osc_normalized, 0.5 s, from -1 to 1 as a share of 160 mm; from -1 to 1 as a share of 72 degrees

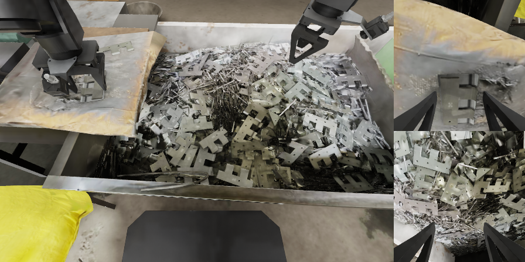R 588 -214 245, 5 7 -100, -85 52 -1, 65. L 513 273 208, -1 6 -100, -19 98 6, 61. Base. Camera 219 23 503, 51 0 -86, 0 -100 0

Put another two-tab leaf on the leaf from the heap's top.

[0.000, 0.000, 0.000, 0.000, 0.000, 0.000, -0.32, -0.017, -0.178, 0.257, 0.003, 0.007, -0.052, -0.24, 0.000, 0.000, 0.002]
